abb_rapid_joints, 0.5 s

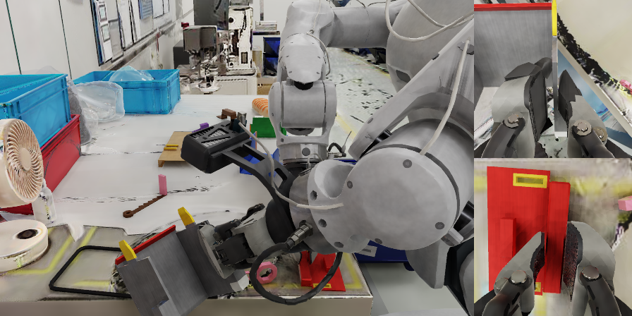R joints 10 -104 -20 -70 6 -5 44, 334 262 17, 1 50 -86, 100 -2 0, 15. L joints -74 -38 110 -99 -4 -29 22, 465 388 125, 64 -50 -58, -62 -79 0, 3. Camera 447 791 400, -2 -93 -38, -100 2 0
T_ROB_R: MoveAbsJ [9.7,-104.3,-19.7,-69.7,6.3,-4.9,43.6], vmax, fine, tool0;
T_ROB_R: g_MoveTo 14.7;
T_ROB_L: MoveAbsJ [-73.5,-37.8,109.5,-99.4,-4.2,-29.5,22.3], vmax, fine, tool0;
T_ROB_L: g_MoveTo 3.1;

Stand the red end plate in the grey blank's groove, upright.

T_ROB_R: MoveAbsJ [11.1,-103.3,-18.9,-71.8,6.6,-4.5,43.9], vmax, fine, tool0;
T_ROB_R: g_MoveTo 0.0;
T_ROB_L: g_MoveTo 0.0;
